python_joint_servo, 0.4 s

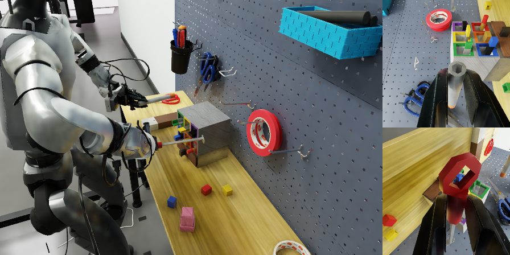R joints -43 -77 71 -15 -56 -20 -11, 207 -88 146, 25 75 -62, -2 64 77, 17. L joints -11 66 -54 15 53 -16 61, 218 144 150, 67 -74 0, -1 -1 -100, 15. Camera 162 -711 605, 20 81 -55, 97 -24 0
right.servo_j([-0.744, -1.345, 1.232, -0.270, -0.974, -0.346, -0.195])
right.gripper.move(0.017)
left.servo_j([-0.193, 1.145, -0.943, 0.254, 0.930, -0.284, 1.072])
left.gripper.move(0.015)

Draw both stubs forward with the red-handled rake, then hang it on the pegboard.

right.servo_j([-0.627, -1.284, 1.206, -0.181, -0.779, -0.246, -0.363])
right.gripper.move(0.000)
left.gripper.move(0.000)
